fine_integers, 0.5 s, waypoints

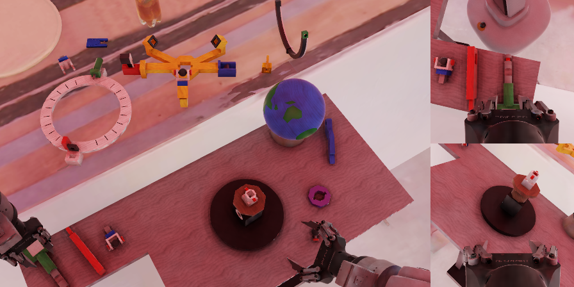R 376 -91 -48, 43 55 -71, 90 -21 38, 78. L 250 422 -67, -11 -15 -98, -80 60 0, 40. Camera 99 29 882, 45 8 -89, 18 -98 0
37642,-9089,-4801,-20634,-18852,-11300,7787,24999,42190,-6678,13354,-26507,1266,4005

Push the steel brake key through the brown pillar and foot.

37703,-9015,-4824,-20644,-18868,-11284,7810,24802,42153,-8078,13401,-26504,1195,3884
